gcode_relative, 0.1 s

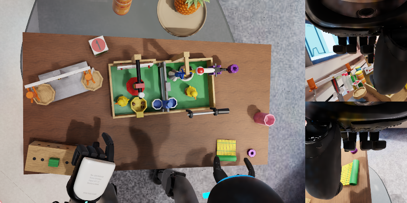R 85 -234 209, 58 -8 -81, 6 100 -6, 89, tips -31 -46 210, -32 -152 218, -11 -72 124, 12 -75 124, 33 -86 130. L 180 195 316, 68 -12 -72, 60 -47 64, 32, tips 3 77 200, 4 127 207, 10 76 122, 32 81 120, 54 87 122. Camera 314 189 1016, -4 -18 -98, 3 -98 18

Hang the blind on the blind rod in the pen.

T1 G91 G1 X-1.2 Y-1.3 Z-2.7 A0.2 B0.3 C-0.3 S96.1
T2 G91 G1 X0.0 Y0.0 Z0.0 A0.0 B0.0 C0.0 S30.3
